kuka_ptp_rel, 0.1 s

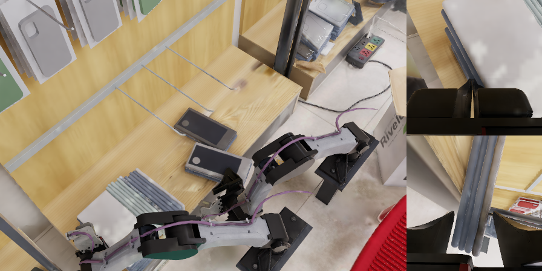R joints 72 155 80 -23 74 8, 254 74 23, 90 -33 -28, 26 -11 96, 69. L joints 55 152 109 -43 62 74, 380 503 64, 74 -48 -47, -45 -87 19, 0. Camera -104 596 1274, 36 -40 -84, -75 -67 0

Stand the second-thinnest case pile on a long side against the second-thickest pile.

R: PTP_REL {A1 0.01, A2 0.21, A3 0.50, A4 -0.86, A5 0.05, A6 0.47}
R: GRIP(26.8)
L: PTP_REL {A1 0.00, A2 -0.07, A3 0.00, A4 -0.07, A5 0.00, A6 -0.01}
